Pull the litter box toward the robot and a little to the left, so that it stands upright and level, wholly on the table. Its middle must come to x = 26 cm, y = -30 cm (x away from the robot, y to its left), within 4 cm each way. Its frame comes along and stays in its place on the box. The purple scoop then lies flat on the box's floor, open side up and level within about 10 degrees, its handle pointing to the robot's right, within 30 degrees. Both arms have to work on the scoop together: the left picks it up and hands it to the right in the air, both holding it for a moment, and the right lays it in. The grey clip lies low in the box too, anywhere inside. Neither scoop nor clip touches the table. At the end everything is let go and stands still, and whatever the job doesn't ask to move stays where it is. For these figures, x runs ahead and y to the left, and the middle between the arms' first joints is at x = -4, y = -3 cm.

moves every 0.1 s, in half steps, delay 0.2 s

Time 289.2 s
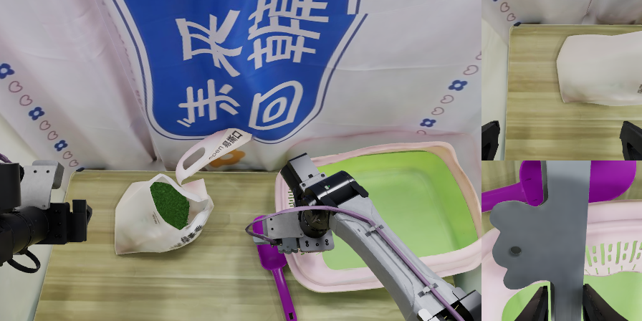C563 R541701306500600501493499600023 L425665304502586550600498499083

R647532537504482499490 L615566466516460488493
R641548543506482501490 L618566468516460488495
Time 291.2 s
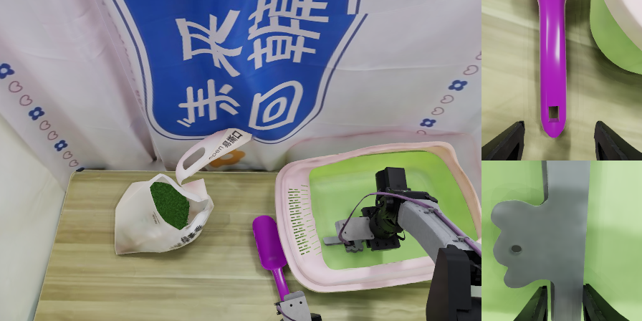C563 R580734313501600503490497599039 L529724266497583555596487525050

R494512483494496501500 L477498505509498514500
R495508489496496501500 L477498507509500512500
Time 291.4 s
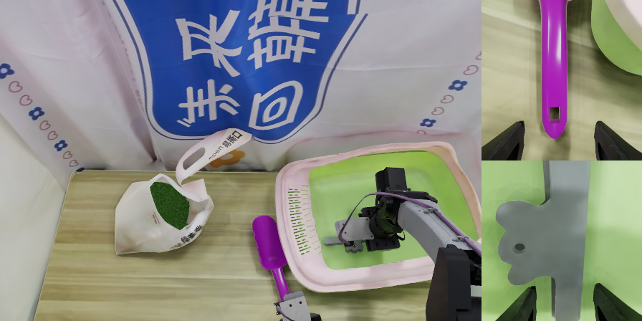C563 R580735313501600502489498599040 L528724266497583556596487525050

R494480483492498502500 L480498504507500511500
R494456473486498501500 L484500503504500509500
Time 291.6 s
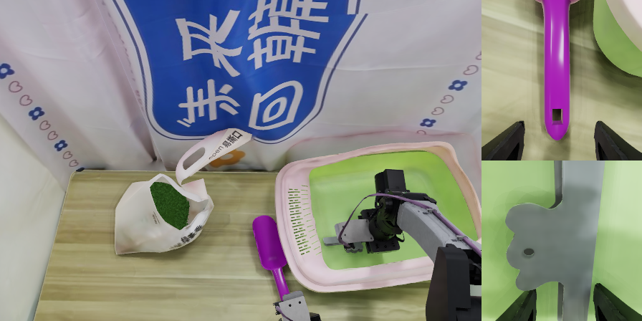C563 R580735312501600501489499599040 L527723267495582557596489525050

R492412463484500502500 L490502500504500507500
R493370467488500501500 L494502501
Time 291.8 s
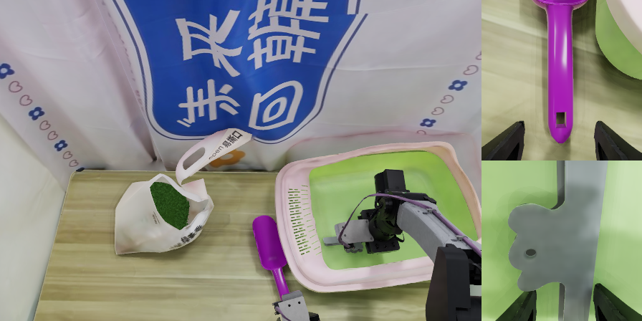C563 R579735310500600498488502599040 L526723267493581558596490525050

R492336463496502501508 L500500500
R492322455498504500508
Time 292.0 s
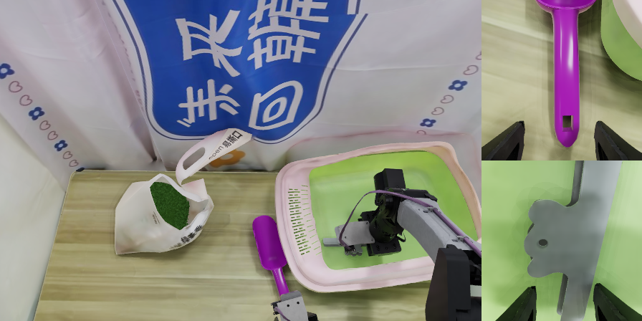C563 R579729308500600493488506599040 L525724267491580559597492525050

R488328437496506501509
R484336428496506501505 L504498499
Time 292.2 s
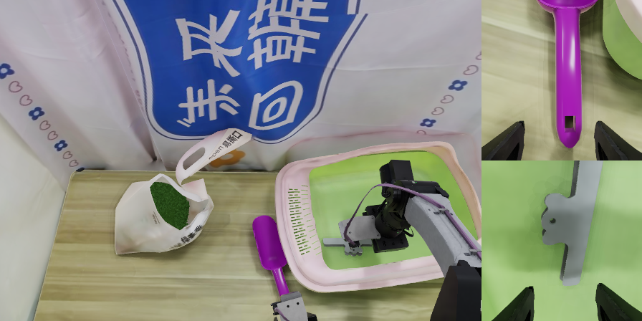C563 R578712307500600497488503599048 L525724267491580559597493524050

R480364420498506500505 L504498499
R478384419502506502500
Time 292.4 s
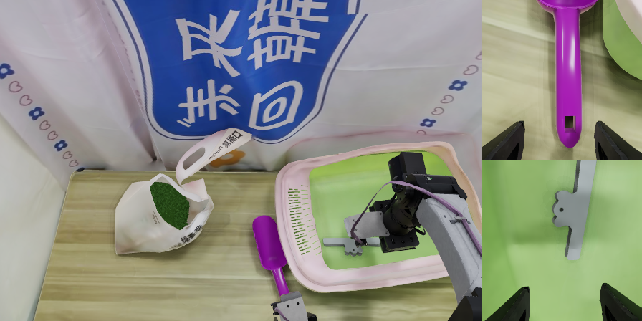C563 R578703305500600497488503599051 L525724267491580559597492524050

R487432421504506501506
R496472427506506501505
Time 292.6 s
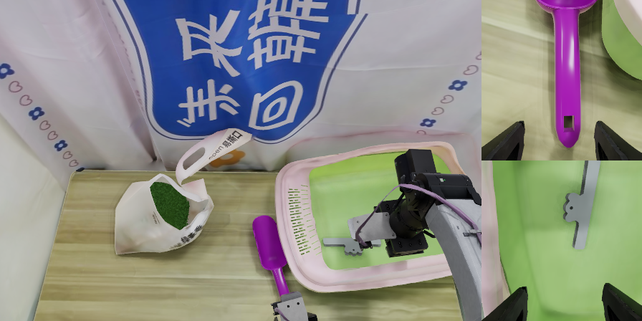C563 R576694300500600498488502599053 L525724267491580559597492524050

R501506432502506502505
R505524441
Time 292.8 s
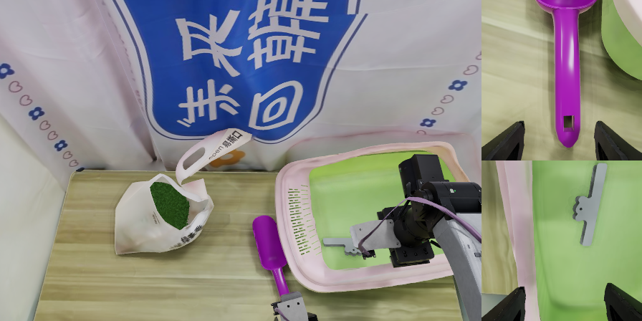C563 R575691292500600499488501599058 L525724267491580559597492524050

R506514472504506501500
R505500493506504501500
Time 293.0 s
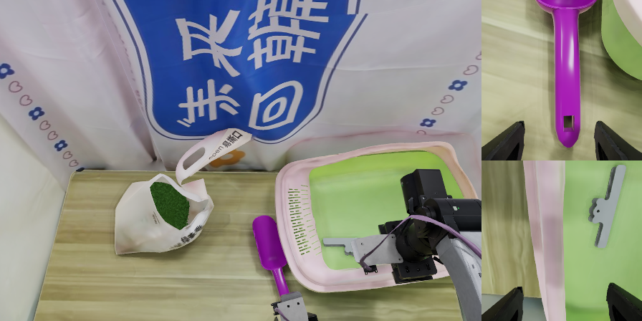C563 R575694288500600497488503599059 L525724267491580559597492524050

R503490505508504500500
R503488505508504500500
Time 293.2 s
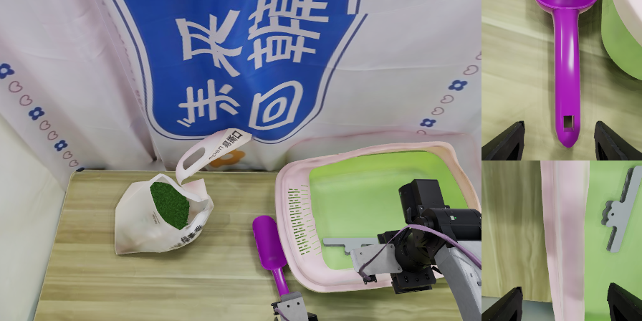C563 R575695286500600497488504599059 L525724267492580559597492524050

R503488503508504500500
R503488503506504501500
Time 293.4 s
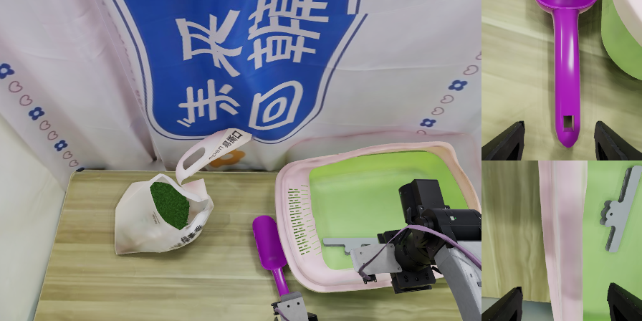C563 R575695287500600497488503599059 L525724267492580559597492524050

R502490502506504501500
R502492500
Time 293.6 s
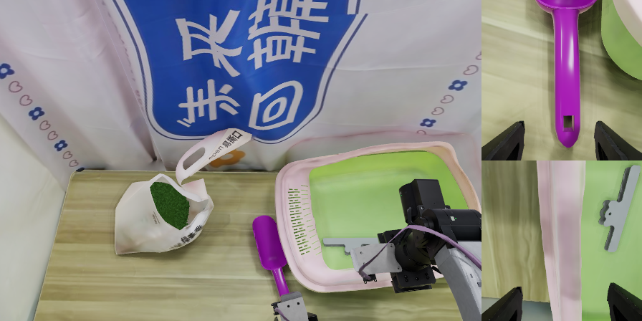C563 R575695287500600498489502599059 L525724267492580559597492524050

R500494500
hold
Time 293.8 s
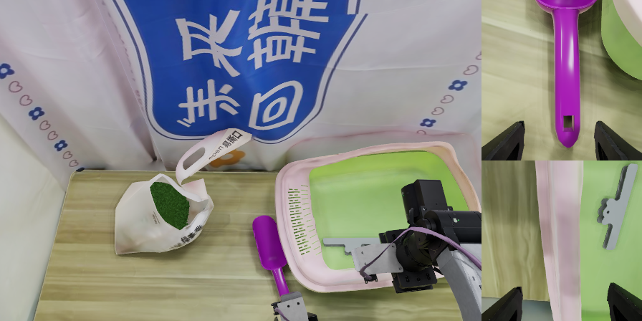C563 R576694287500600500490500599059 L525724267492580559597492524050

hold
hold
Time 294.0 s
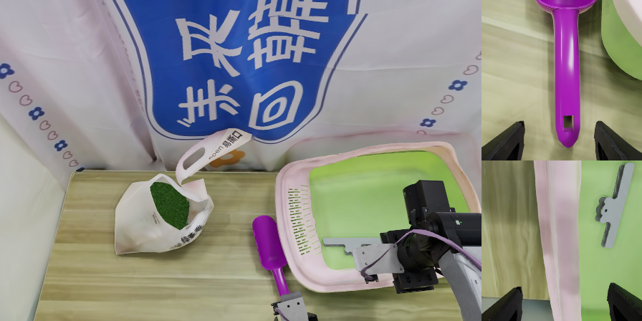C563 R576694287500600500490500600059 L525724267492580559597492524050

R498522511502500502500 L509512514499502496500
R500544518506502501500 L517524529499506494500
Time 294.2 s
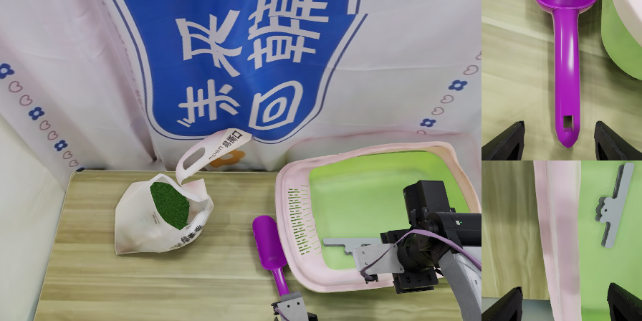C563 R576694287500600500490500600059 L525724267492580559597492524050

R499560515 L512536536499506496500
R500564508 L499548541
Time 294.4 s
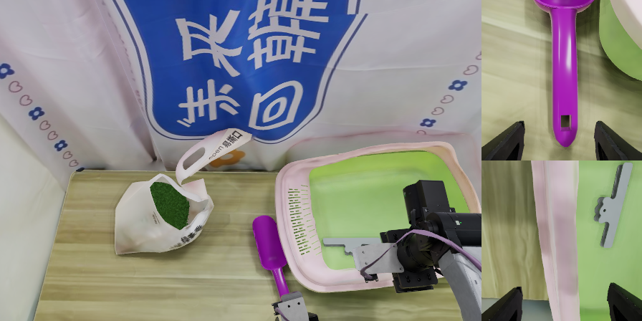C563 R575696287500600501491499600059 L527724267495580559597489524050

R500554508502500500500 L488550539499502506500
R499548506 L487550534497502507500
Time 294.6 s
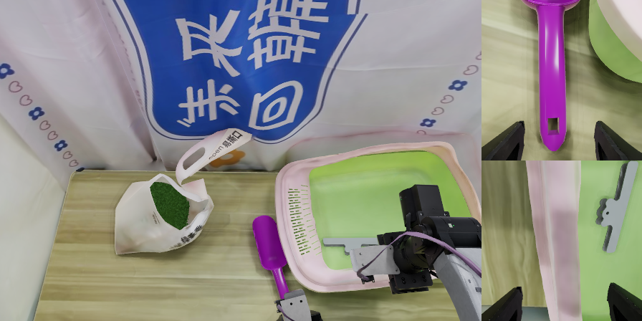C563 R575702287500600501491499600059 L528727271497580559596487523050

R499536504500500500500 L487544525498502509500
R500532500 L484540520498502509500
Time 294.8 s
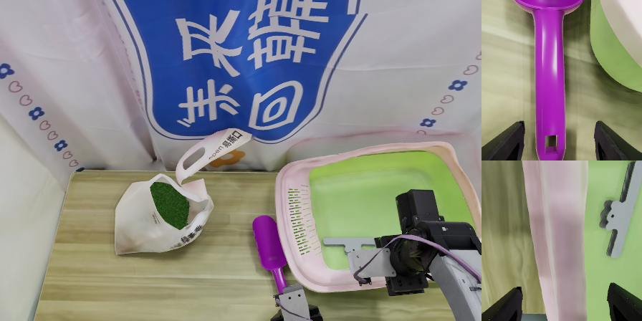C563 R576704287500600502491498600059 L528729272496580559596487523050

R500522498496500501500 L485534516498502509500
R499520496 L483534514498502509500
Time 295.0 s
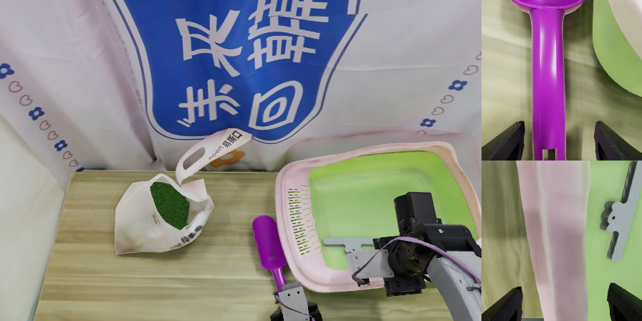C563 R576706287500600503491497600059 L528730274496580559596487523050

R499516496494498501500 L481530515498500509500
R499514494494498499500 L480528513498500509500
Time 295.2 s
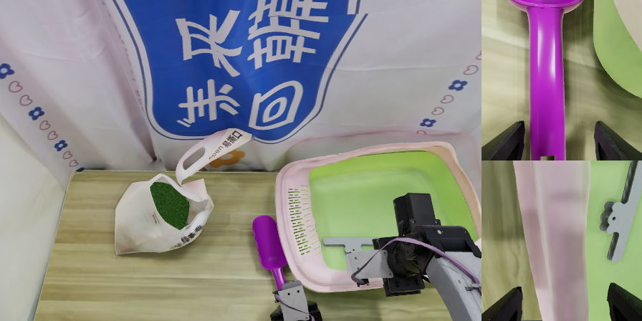C563 R576706288500600503491497600059 L528731274496580559597487523050

R499514494494498499500 L480524511498500509500
R499512494494498499500 L481522508498500509500
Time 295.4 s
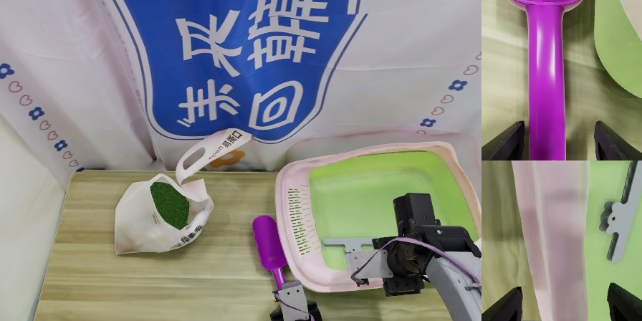C563 R575707288500600503491497600059 L528732274496580559596487523050

R501512494 L481520508498502509500
R501510496 L481520508498500509500
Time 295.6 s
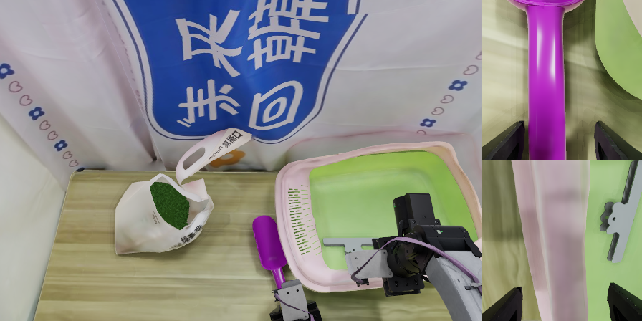C563 R575707288500600502491498600059 L528732274496580559596487523050

R501506496498500500471 L481520508498500509460
R500504498498500500471 L485516507498500509460
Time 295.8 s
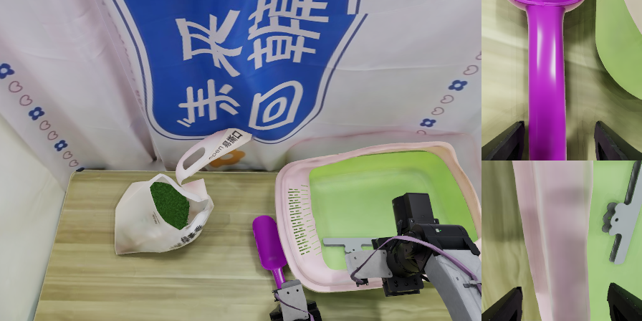C563 R575708287500600501491499600059 L528733275496580559597488523050

R500502500500500500483 L489512505497502507469
L490510502497502505475
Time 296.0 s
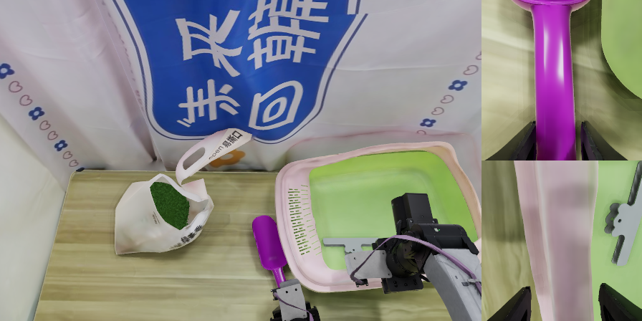C563 R575708287500600500491500600031 L527733275495580559597489523026

L490510500497500505475
L490510500499500504475
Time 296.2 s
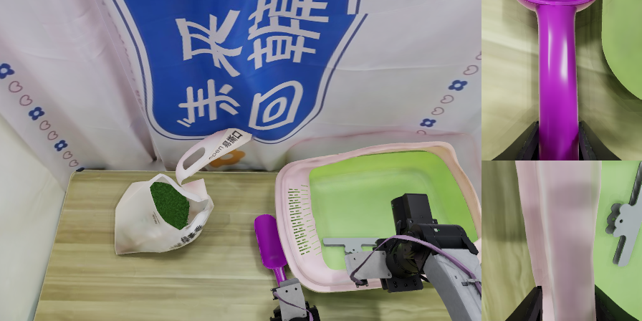C563 R575708287500600500491500600031 L527733275495580559597489523025

L479498498501504504490
L468486495503510503490
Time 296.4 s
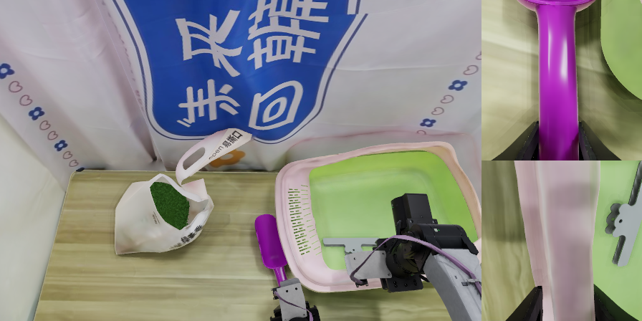C563 R575708287500600500491500600031 L527733275495580559597489523025

L448476497508522510490
L436464500512534516490
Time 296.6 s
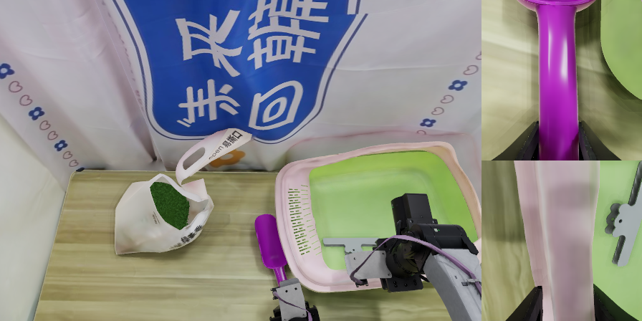C563 R575708287500600500491500600031 L525733276496580560597489521026

L435448502514542517490
L442434505516546515490
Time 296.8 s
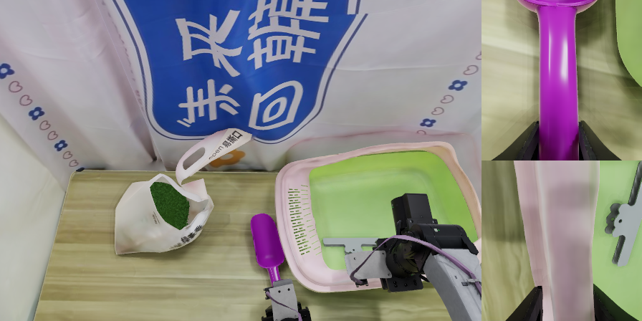C563 R575708287500600500491500600031 L518733275495579561599494515026

L481432506515534503490
L496416511518534498490
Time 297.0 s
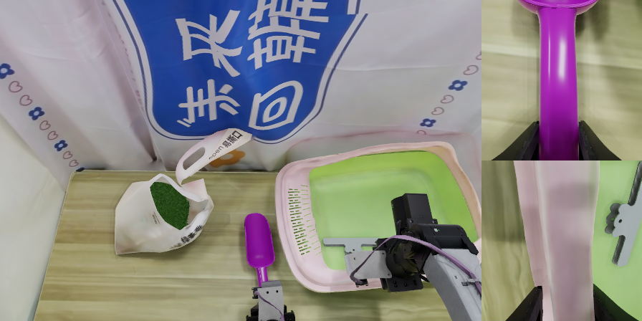C563 R575708287500600500491500600031 L509733275494579562600504504025

L501404514521536495490
L483390514525542501490
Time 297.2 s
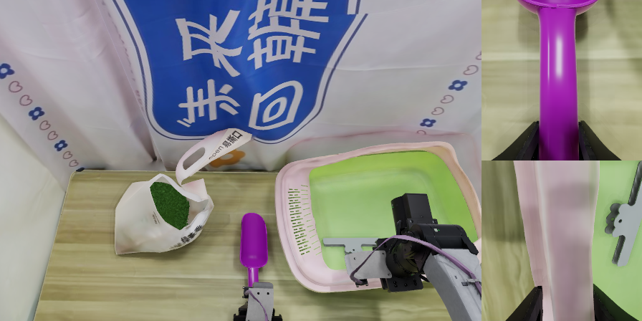C563 R575708287500600500491500600031 L505730274498578563599508493025

L483380516525544501490
L491380516525544501490
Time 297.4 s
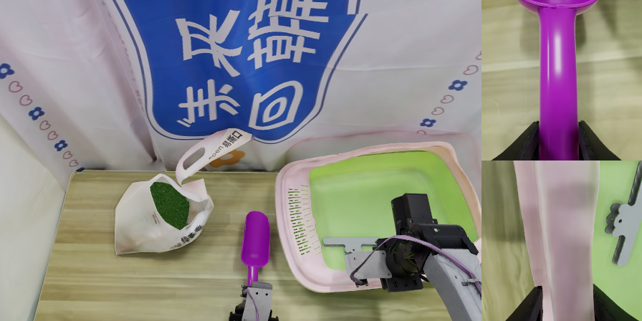C563 R575708287500600500491500600031 L502726275500577564598511486025

L495390515525540501490
L501406514522532499490
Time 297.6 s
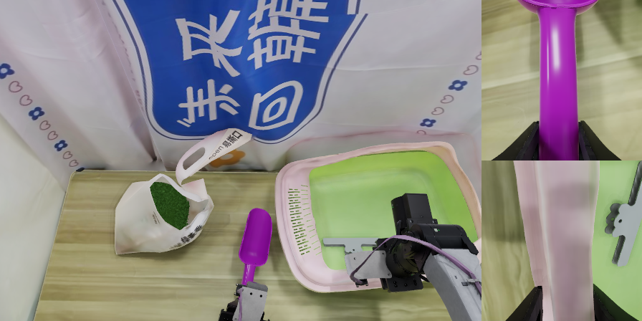C563 R575708287500600500491500600031 L499720275506575565596514475025

L503416514520526496490
L507422513519520494490
